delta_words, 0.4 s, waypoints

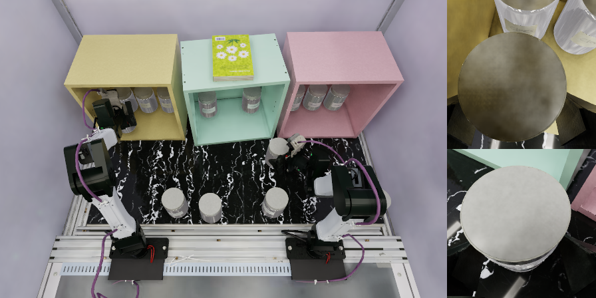R 213 919 493, -61 29 74, 77 2 64, 87. L -436 890 650, -15 52 84, 98 0 18, 81. Camera 974, -1 87 49, 100 1 0

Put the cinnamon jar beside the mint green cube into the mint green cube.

R close 37 L near 1 tipnear 1 open 6
